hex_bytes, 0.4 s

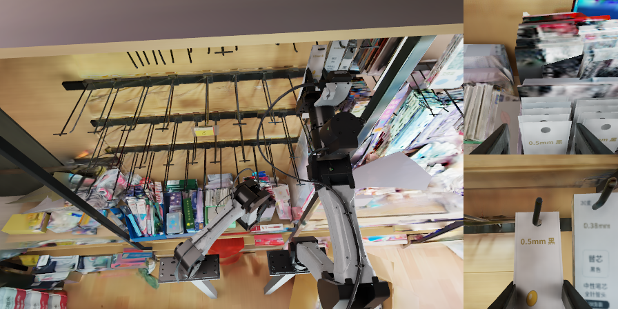R 194 379 493, -5 -37 93, 100 0 6, 33. L 64 1175 537, -7 52 85, 100 -1 8, 46. Camera 1420, -2 83 56, 100 2 0

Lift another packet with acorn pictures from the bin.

800800800800800800B318008008008008008008E0
